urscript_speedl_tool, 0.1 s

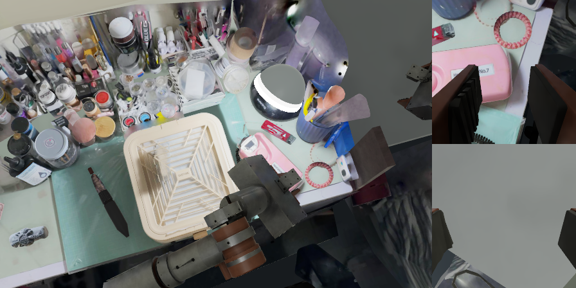R 421 916 398, -12 95 28, 52 -18 84, 72. L 142 928 190, 47 83 32, 57 0 -82, 32. Camera 1021, 0 96 29, 100 0 0

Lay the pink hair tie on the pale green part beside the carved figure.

speedl(in_tool([0.000, 0.000, 0.000, 0.00, 0.00, 0.00]), a=5) # right
rq_move(1) # right
speedl(in_tool([0.140, 0.065, 0.185, -0.63, 0.19, 0.92]), a=5) # left
rq_move(145) # left
